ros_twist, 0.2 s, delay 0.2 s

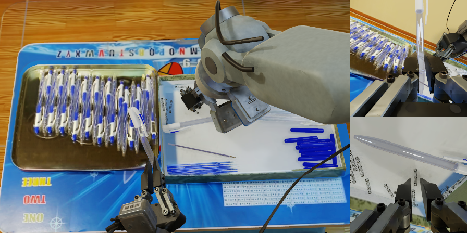R 654 -58 11, 29 19 -94, -55 83 -1, 13. L 492 14 98, 100 5 -7, 7 -91 40, 9. Camera 88 -18 916, 51 0 -86, -1 -100 0

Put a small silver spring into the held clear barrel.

right_twist: {linear: {x: -0.001, y: 0.002, z: 0.001}, angular: {x: 0.00, y: -0.01, z: 0.02}}
right_gripper: {position: 0.000}
left_twist: {linear: {x: 0.000, y: 0.000, z: 0.000}, angular: {x: 0.00, y: 0.00, z: 0.00}}
left_gripper: {position: 0.000}
